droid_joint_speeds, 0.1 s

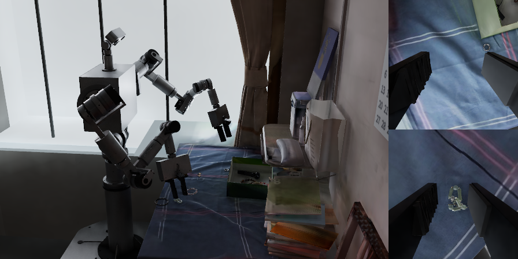R joints 128 -102 -111 -96 -5 125 92, 283 -196 41, 24 -26 -94, -77 -64 -1, 38. L joints 43 76 -58 -101 -36 100 -44, 465 250 143, 32 -13 -94, -35 -94 1, 64. Camera 512 -1773 921, -10 93 -34, 99 11 0

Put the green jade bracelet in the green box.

[0.05, -0.01, 0.02, 0.03, 0.00, 0.02, -0.01, 0.47, 0.00, 0.00, 0.00, 0.00, 0.00, 0.00, 0.00, 0.11]
